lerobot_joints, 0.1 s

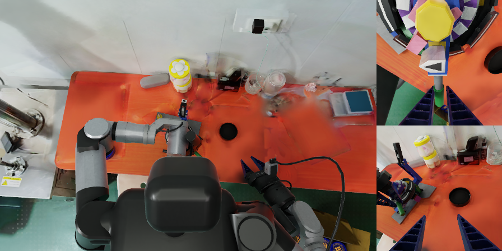R joints 66 -54 -16 -139 28 -17 -4, 226 -279 214, 82 42 -39, 32 -90 -29, 50. L joints -81 31 -77 -107 70 71 -50, 283 -67 126, 7 -20 -98, 69 -70 20, 20. Camera 41 -34 1244, 31 0 -95, -1 -100 0
{"right_j1.pos": 66.2, "right_j2.pos": -53.8, "right_j3.pos": -15.9, "right_j4.pos": -138.7, "right_j5.pos": 28.0, "right_j6.pos": -17.2, "right_j7.pos": -3.9, "right_grip.pos": 48, "left_j1.pos": -80.6, "left_j2.pos": 31.4, "left_j3.pos": -77.1, "left_j4.pos": -106.6, "left_j5.pos": 69.5, "left_j6.pos": 71.3, "left_j7.pos": -49.7, "left_grip.pos": 19}

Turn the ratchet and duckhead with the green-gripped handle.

{"right_j1.pos": 66.2, "right_j2.pos": -53.8, "right_j3.pos": -15.9, "right_j4.pos": -138.7, "right_j5.pos": 28.0, "right_j6.pos": -17.2, "right_j7.pos": -3.9, "right_grip.pos": 49, "left_j1.pos": -80.8, "left_j2.pos": 31.9, "left_j3.pos": -77.5, "left_j4.pos": -106.8, "left_j5.pos": 70.4, "left_j6.pos": 71.5, "left_j7.pos": -45.7, "left_grip.pos": 18}
